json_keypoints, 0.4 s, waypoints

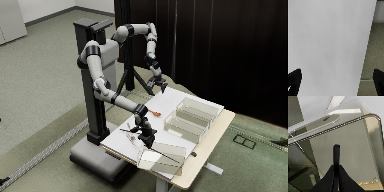R 549 -309 96, 18 -3 -98, 8 100 -2, 6. L 314 178 128, 1 1 -100, -100 1 -1, 89. Camera 1153 -1301 1239, -45 69 -56, 84 54 0
{"right": {"points": [527.5, -304.9, 213.7, 548.2, -321.7, 96.0, 550.3, -296.2, 95.6]}, "left": {"points": [312.1, 176.8, 248.5, 259.1, 178.1, 127.8, 368.1, 177.4, 129.2]}}

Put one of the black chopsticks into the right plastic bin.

{"right": {"points": [528.3, -298.9, 155.2, 548.8, -310.3, 37.0, 550.3, -290.3, 37.1]}}
